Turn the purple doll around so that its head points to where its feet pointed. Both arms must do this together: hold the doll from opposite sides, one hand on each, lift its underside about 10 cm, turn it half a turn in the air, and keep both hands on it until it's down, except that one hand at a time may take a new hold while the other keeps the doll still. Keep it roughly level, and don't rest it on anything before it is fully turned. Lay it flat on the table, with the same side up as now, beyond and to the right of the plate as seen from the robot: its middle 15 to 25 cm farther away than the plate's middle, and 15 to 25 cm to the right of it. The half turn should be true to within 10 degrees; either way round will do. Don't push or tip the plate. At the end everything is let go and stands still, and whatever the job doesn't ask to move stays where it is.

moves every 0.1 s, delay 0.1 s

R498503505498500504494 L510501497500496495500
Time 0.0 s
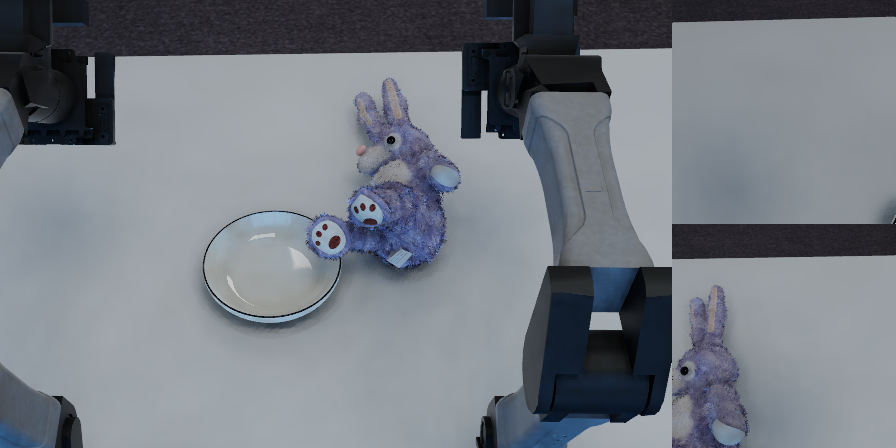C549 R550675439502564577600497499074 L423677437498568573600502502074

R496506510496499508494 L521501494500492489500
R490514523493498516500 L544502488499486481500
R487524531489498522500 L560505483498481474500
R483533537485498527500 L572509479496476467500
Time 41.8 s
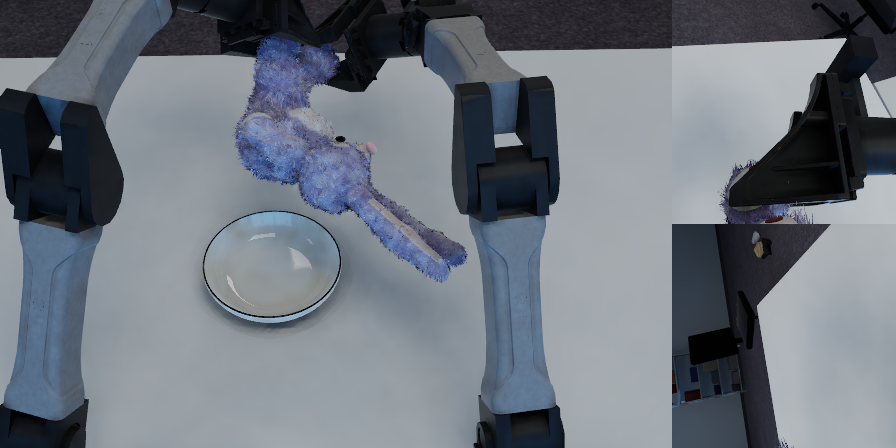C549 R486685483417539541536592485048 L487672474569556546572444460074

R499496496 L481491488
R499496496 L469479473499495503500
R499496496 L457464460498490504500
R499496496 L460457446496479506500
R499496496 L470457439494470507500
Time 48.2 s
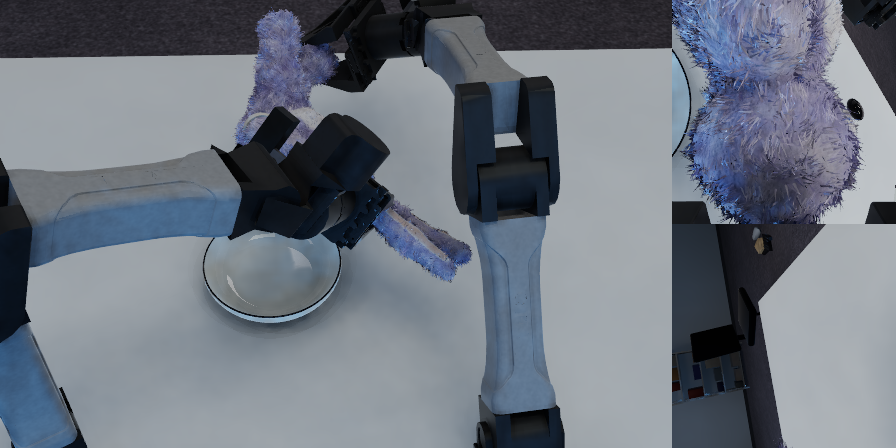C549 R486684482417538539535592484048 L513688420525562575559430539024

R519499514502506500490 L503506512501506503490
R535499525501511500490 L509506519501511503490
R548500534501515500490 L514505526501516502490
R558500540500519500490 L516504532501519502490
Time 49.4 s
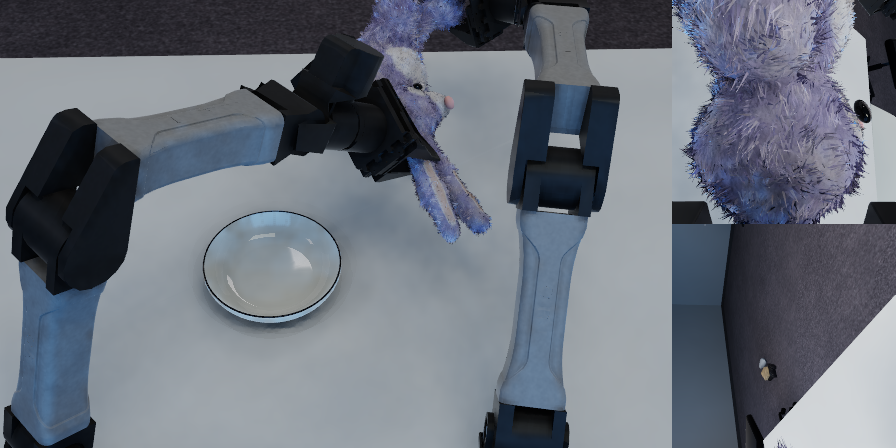C549 R535680511450535579530593477048 L528691444560559554569428502023

R534560522494513505490 L503550529499513502490
R513572513494506506490 L498560517498506502490
R502579508494502506490 L496564510497502503490
R495570505495500506490 L495556506498499502490
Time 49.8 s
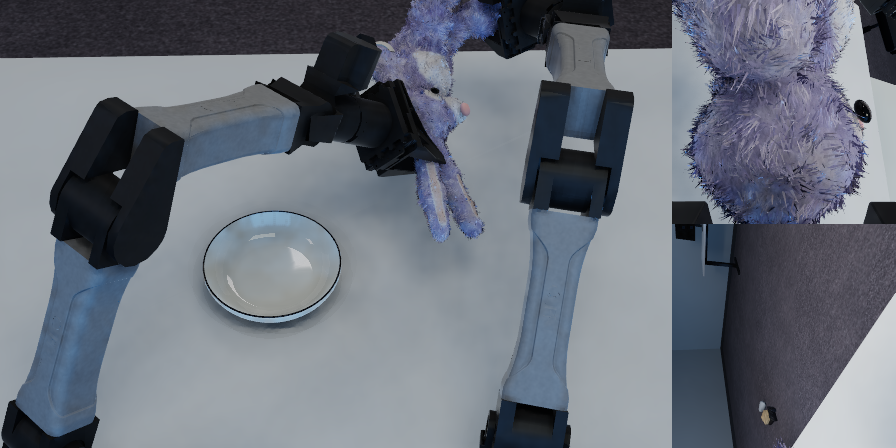C549 R548690517462536585526592472048 L531702451568558545568427491023

R494556505497499505490 L496545506499498502490
R494542505499499504490 L497535507
R494535505500499503490 L497529507
R494529504500499503490 L497522505
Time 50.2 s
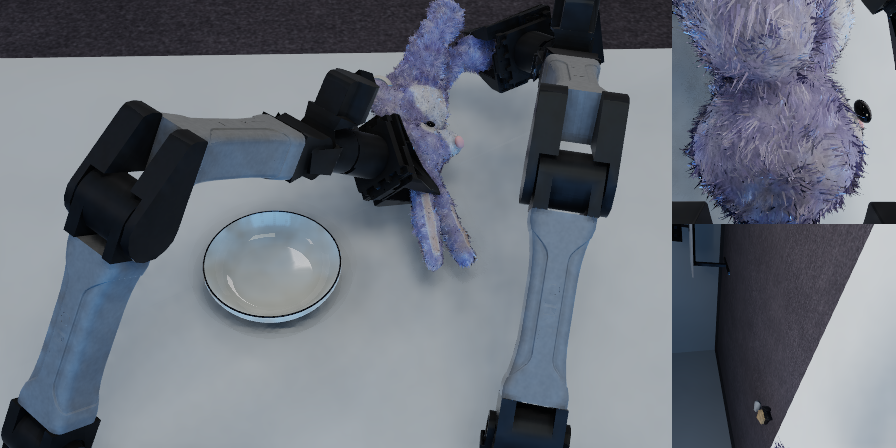C549 R548704517462538584525592470047 L531715451568559544569428491023

R494528503498499504490 L496517504498498501490
R494527502497499504490 L496514502497498502490
R494526502497499504490 L496512502497498502490
R494526502497498504490 L496512501496497502490
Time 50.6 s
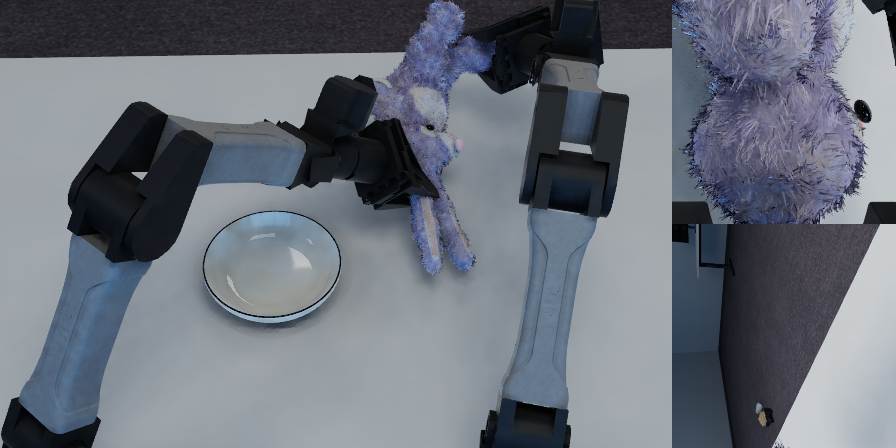C549 R548704517462536585525593472047 L531717452568558545568428490023

R494527502496498504490 L496512501496497502490
R493527502496498504490 L496512501496497502490
R494527502496498504490 L496512501496497502490
R494526501497498504490 L496511501496497502490
R493525501497498504490 L496510501497498502490
R494524501497499504490 L496509501497498501490
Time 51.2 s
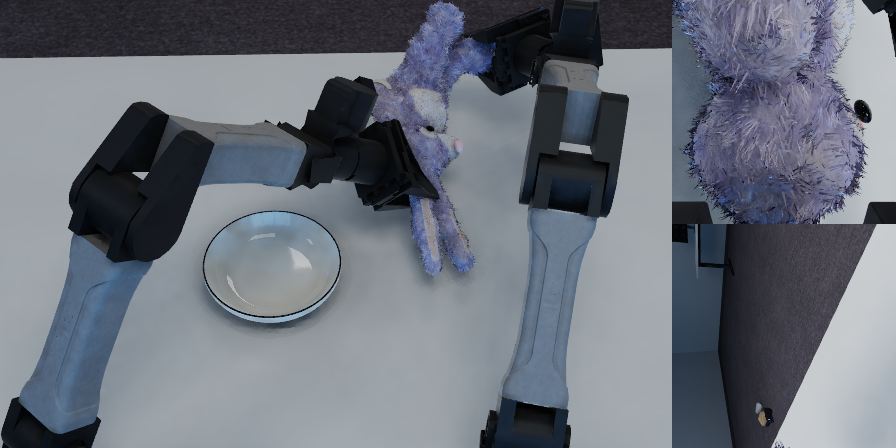C549 R548705518462537585525593471047 L531718452568558545569428490023

R494523501497499504490 L496509501497498501490
R494523501497498504490 L496509501497498501490
R494523501497498504490 L496508501497498501490
R494523501497498504490 L496508501497498501490
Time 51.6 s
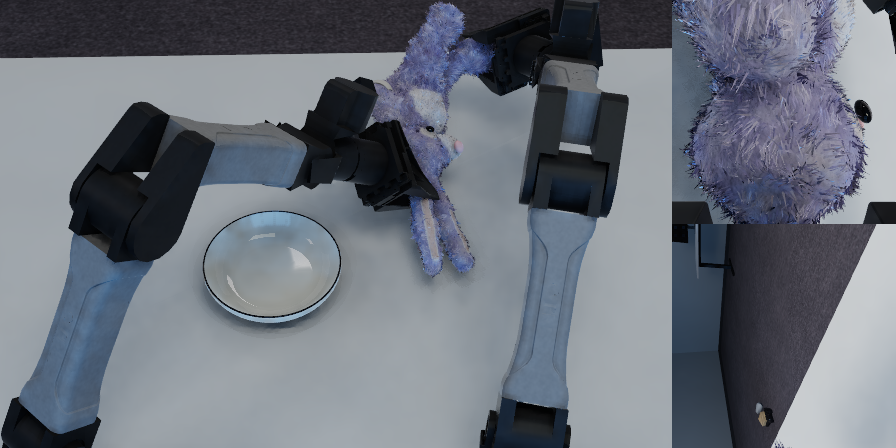C549 R548705518462536585525593471047 L531718452568558545569428490023

R493523501497498504490 L496508501497498501490
R494523501497498504490 L496508501497498501490
R494524501496498504490 L496508501497498501490
R493524501496498504490 L496507500497498502490
R493523501496498504490 L496507500497498502490
R493522501497498504490 L496505500497498501490
R494521501497498504490 L496504500498498501490
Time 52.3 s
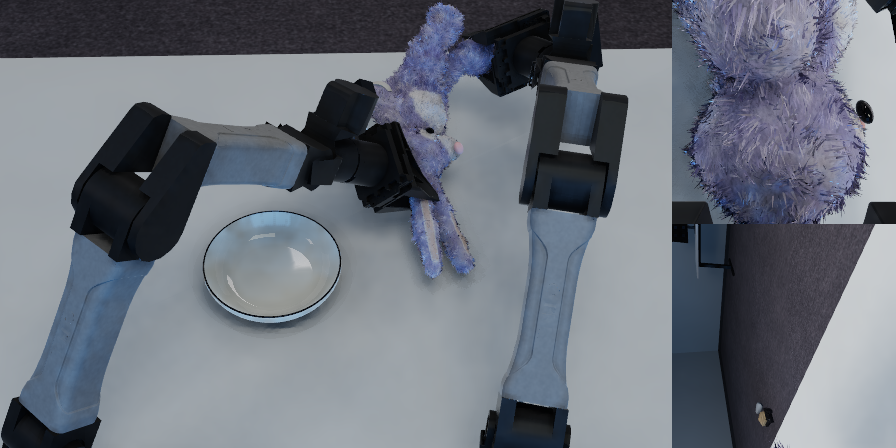C549 R548705518462536585525593471047 L531719452568559545569428490023

R494521501497498504490 L496504500498498501490
R494521501497498504490 L496504500498498501490
R494527501496498504490 L496504500498498501490
R494533501495498504490 L497503500498498501490
R495536501495499504490 L497502500
R497535501496499504490 L498499501
